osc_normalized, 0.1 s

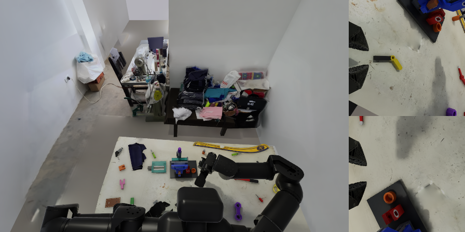R 377 -98 130, 24 -6 -97, 42 90 5, 28. L 161 103 47, 47 -55 -69, -78 -62 -3, 25. Camera -62 75 1182, 63 3 -77, 7 -100 1

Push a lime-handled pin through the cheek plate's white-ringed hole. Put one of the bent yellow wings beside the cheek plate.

[0.103, -0.139, -0.035, 0.019, 0.039, -0.115, 0.40, 0.001, -0.008, 0.005, -0.003, -0.003, -0.005, 0.45]
